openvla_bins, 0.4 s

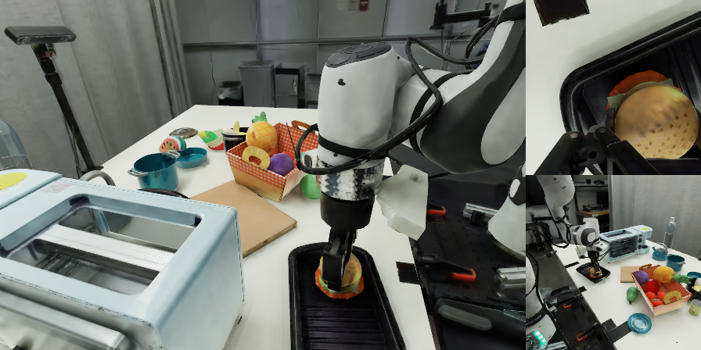R 130 161 496, 7 87 48, -44 46 -77, 68. Camera 431, -4 -87 -49

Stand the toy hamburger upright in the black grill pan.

129 128 128 128 128 128 80
